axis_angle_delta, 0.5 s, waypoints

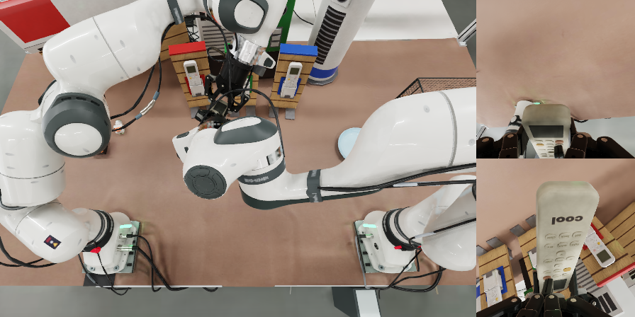R 302 83 362, 78 3 -63, 29 87 40, 0. L 326 91 339, -44 41 -80, -46 -87 -19, 47. Camera -53 22 929, 36 1 -93, 0 -100 -1

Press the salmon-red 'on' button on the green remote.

right position: -1.4 -0.3 2.4; rotation: 0.29 -0.09 -0.95 2.5
left position: 0.4 -0.2 0.1; rotation: -0.24 -0.97 -0.03 1.7; gripper: 0.7
